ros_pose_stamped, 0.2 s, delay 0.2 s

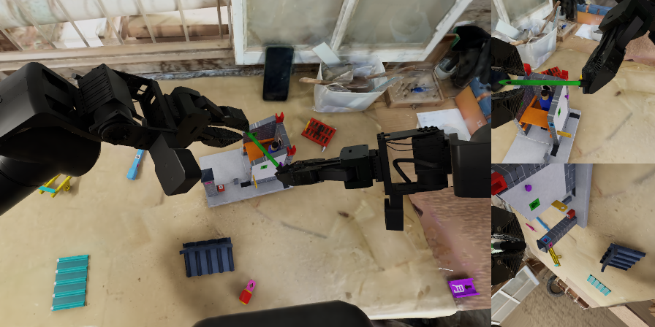R 361 -72 202, 12 88 -45, -63 42 65, 9. L 435 6 255, 22 -66 -72, -29 66 -69, 18. Camera 164 16 718, 40 -3 -91, -7 -100 0
right_pose: {position: {x: 0.3611, y: -0.0720, z: 0.2022}, orientation: {x: -0.256, y: 0.813, z: 0.473, w: 0.223}}
right_gripper: {position: 0.0087}
left_pose: {position: {x: 0.4353, y: 0.0058, z: 0.2553}, orientation: {x: -0.177, y: 0.911, z: -0.370, w: 0.046}}
left_gripper: {position: 0.0176}

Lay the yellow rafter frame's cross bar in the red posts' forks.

right_gripper: {position: 0.0000}
left_pose: {position: {x: 0.4283, y: 0.0297, z: 0.2819}, orientation: {x: -0.177, y: 0.911, z: -0.370, w: 0.049}}
left_gripper: {position: 0.0180}
